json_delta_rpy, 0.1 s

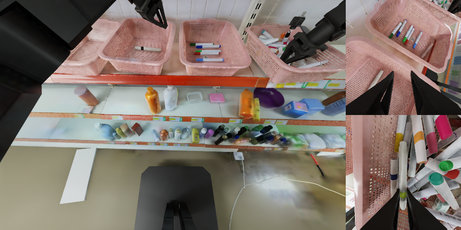R 613 -399 68, 13 22 -97, 25 -95 -19, 13. L 731 70 146, 14 -62 -77, -86 -46 22, 37. Base. Camera 218 26 338, 50 0 -87, 1 -100 0

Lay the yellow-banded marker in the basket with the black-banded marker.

{"right": {"position": {"x": 1.0, "y": 2.6, "z": 8.1}, "rotation": {"roll": 0.0, "pitch": -0.6, "yaw": 0.4}, "grip": 0.00}, "left": {"position": {"x": -2.4, "y": -3.5, "z": 0.8}, "rotation": {"roll": -0.4, "pitch": 0.5, "yaw": 0.2}, "grip": 0.38}}
